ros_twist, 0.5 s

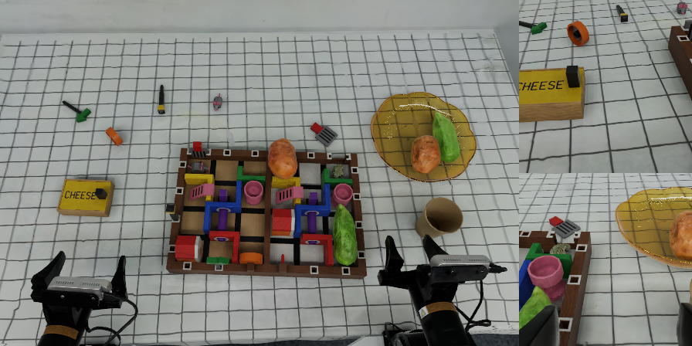R 180 -291 157, 93 0 -37, -1 -100 -1, 63. L 172 281 132, 93 -8 -37, -11 -99 -5, 102. Camera 0 -2 866, 42 -3 -91, -4 -100 2

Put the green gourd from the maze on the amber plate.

right_twist: {linear: {x: 0.049, y: 0.073, z: -0.002}, angular: {x: 0.21, y: 1.03, z: -0.02}}
right_gripper: {position: 0.061}
left_twist: {linear: {x: 0.000, y: 0.000, z: 0.000}, angular: {x: 0.00, y: 0.00, z: 0.00}}
left_gripper: {position: 0.102}
